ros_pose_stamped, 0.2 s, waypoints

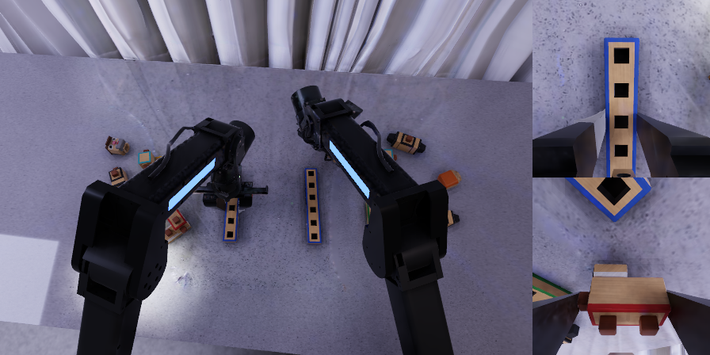R 546 -153 40, 33 -35 -87, 70 71 -2, 74. L 386 93 25, -18 1 -98, 0 100 1, 31. Camera 150 -6 709, 42 3 -91, 2 -100 -2
right_pose: {position: {x: 0.5464, y: -0.1530, z: 0.0398}, orientation: {x: 0.363, y: 0.897, z: -0.105, w: 0.228}}
right_gripper: {position: 0.0744}
left_pose: {position: {x: 0.3862, y: 0.0933, z: 0.0254}, orientation: {x: -0.001, y: -0.996, z: -0.005, w: 0.088}}
left_gripper: {position: 0.0313}

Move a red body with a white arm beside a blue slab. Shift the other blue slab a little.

right_pose: {position: {x: 0.5473, y: -0.1531, z: 0.0425}, orientation: {x: 0.364, y: 0.896, z: -0.104, w: 0.232}}
right_gripper: {position: 0.0608}
left_pose: {position: {x: 0.3862, y: 0.0936, z: 0.0250}, orientation: {x: 0.000, y: -0.996, z: -0.005, w: 0.089}}
left_gripper: {position: 0.0180}
